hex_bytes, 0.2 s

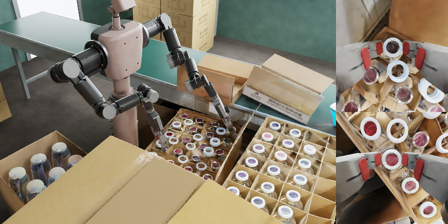R -39 1296 1570, 23 97 12, 44 0 -90, 55. L 409 1299 1710, 47 88 3, 4 2 -100, 55. Camera 1319, 0 56 83, 100 0 0

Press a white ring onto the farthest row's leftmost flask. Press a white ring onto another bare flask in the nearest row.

7EF7F88408008008007E87D280284B8008008007D1
